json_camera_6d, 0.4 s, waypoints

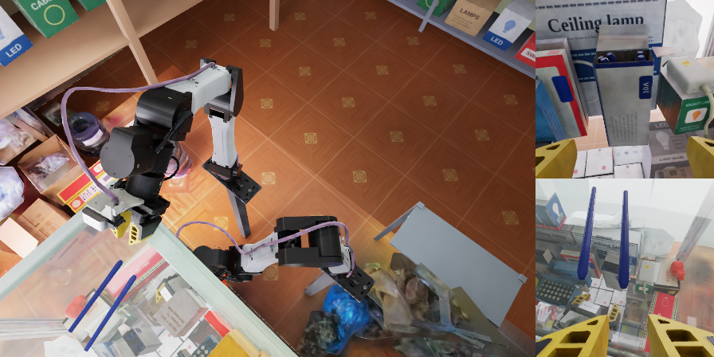R -261 105 592, -39 89 23, -89 -43 18, 25. L -248 332 800, -73 68 -11, -67 -67 32, 68. Camera 983, 0 -41 -91
{"right": {"position": [-0.261, 0.105, 0.592], "rotation": [-0.257, 0.132, -0.957, -0.886, -0.427, 0.179], "gripper": 0.025}, "left": {"position": [-0.248, 0.332, 0.800], "rotation": [-0.145, -0.302, -0.942, -0.672, -0.669, 0.318], "gripper": 0.068}}

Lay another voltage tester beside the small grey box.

{"right": {"position": [-0.261, 0.104, 0.580], "rotation": [-0.248, 0.091, -0.964, -0.885, -0.427, 0.187], "gripper": 0.025}, "left": {"position": [-0.236, 0.324, 0.797], "rotation": [-0.148, -0.300, -0.942, -0.684, -0.657, 0.317], "gripper": 0.068}}
